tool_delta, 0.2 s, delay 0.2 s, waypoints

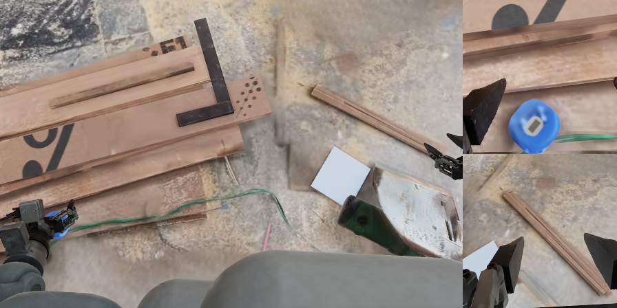R 474 960 283, -29 64 71, 92 0 38, 59. L -431 1050 152, -13 76 64, 98 2 18, 94. Camera 1191, 0 97 25, 100 0 0

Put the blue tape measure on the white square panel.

R500499500501499499501 L472482492505501493501
